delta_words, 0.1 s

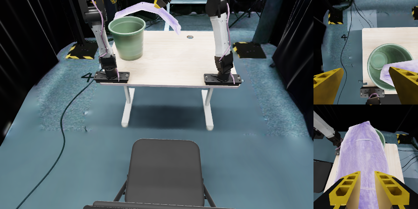R -13 449 1124, -72 69 -4, -4 2 100, 25. L -301 429 1137, 4 88 47, 100 -2 -5, 94. Camera 1383, -2 75 66, 100 2 0

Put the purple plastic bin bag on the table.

R right 23 up 7 cw 1 tipleft 1 close 25
